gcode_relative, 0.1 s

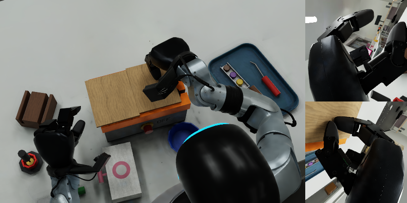R 342 -61 129, 3 0 -100, 93 37 3, 0, tips 14 85 126, 15 87 126, -36 41 63. L 321 161 131, 76 -55 -35, -37 9 -93, 36, tips 3 -67 130, 2 -108 132, -41 -45 60. Camera -69 135 950, 40 -17 -90, -39 -92 0

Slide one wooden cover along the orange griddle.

T1 G91 G1 X-0.1 Y8.0 Z0.0
T2 G91 G1 X0.0 Y0.0 Z0.0 A0.0 B0.0 C0.0 S32.8
